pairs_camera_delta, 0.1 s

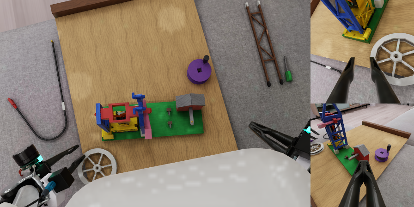R 190 46 631, -78 -51 36, 59 -79 16, 0. L -168 108 714, 56 -48 67, 48 85 21, 21. Camera 781, 0 -20 -98

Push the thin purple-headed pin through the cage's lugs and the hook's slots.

R: position x=+0 y=-2 z=-1 rotation rx=+0.4 ry=-0.1 rz=+0.2 | L: position x=-11 y=+2 z=+3 rotation rx=-0.3 ry=-3.8 rz=+8.9 grip=+1
